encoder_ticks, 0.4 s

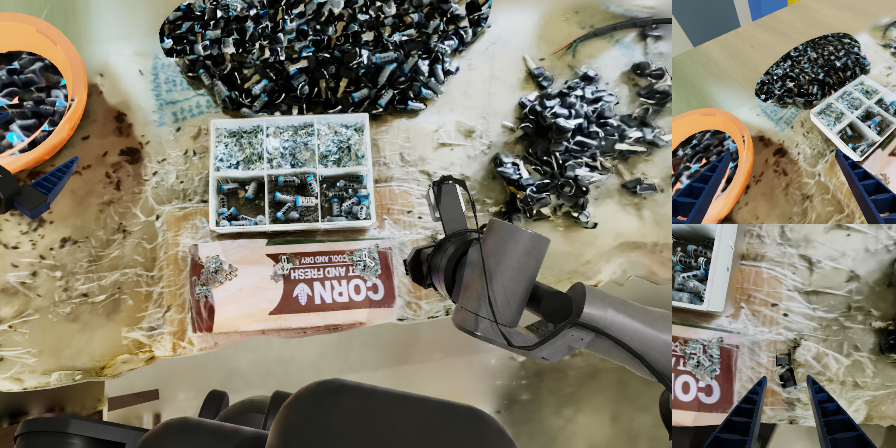R joints -57 -55 59 -126 127 -84 146, 334 -104 42, 26 13 -96, 43 -90 0, 39. L joints 18 52 55 -121 -87 -78 -67, 336 422 240, 74 -28 -61, -36 -93 -1, 101. Camera 162 16 942, 21 4 -98, 20 -98 0
1404,1421,2720,610,3496,1089,3706,39,2252,2645,2673,666,1059,1161,1286,101

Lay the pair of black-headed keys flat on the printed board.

1364,1430,2759,630,3477,1102,3717,38,2252,2645,2673,666,1059,1161,1286,101
